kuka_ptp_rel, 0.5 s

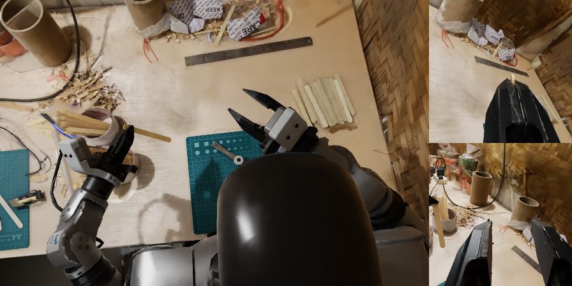R joints -18 -30 23 -55 24 40 3, 255 18 242, 65 76 -2, 74 -63 26, 34. L joints 11 25 50 -31 -72 61 -22, 247 223 161, 90 -41 -14, -22 -72 65, 1. Camera 38 64 759, 28 0 -96, -5 -100 -2

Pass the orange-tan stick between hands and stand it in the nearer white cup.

R: PTP_REL {A1 -0.27, A2 -0.56, A3 0.25, A4 0.14, A5 0.76, A6 -0.33, A7 -0.78}
R: GRIP(34.7)
L: PTP_REL {A1 4.84, A2 -2.17, A3 6.04, A4 1.47, A5 3.56, A6 -3.93, A7 -2.49}
L: GRIP(0.0)
